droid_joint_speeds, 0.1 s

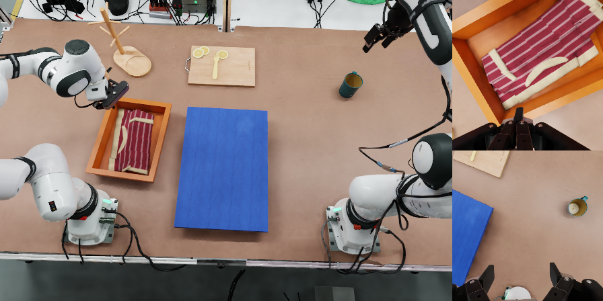R joints -1 -17 1 -104 10 84 -24, 437 -472 504, -4 16 -99, 41 -90 -16, 79. L joints -64 -34 55 -155 38 128 82, 376 460 186, 1 2 -100, -85 53 0, 0. Camera -276 0 1282, 40 -1 -92, 3 -100 2

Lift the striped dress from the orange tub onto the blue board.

[0.00, 0.00, 0.00, 0.00, 0.00, 0.00, 0.00, 0.11, -0.19, 0.50, 0.34, -0.01, -0.17, 0.50, -0.25, 1.00]
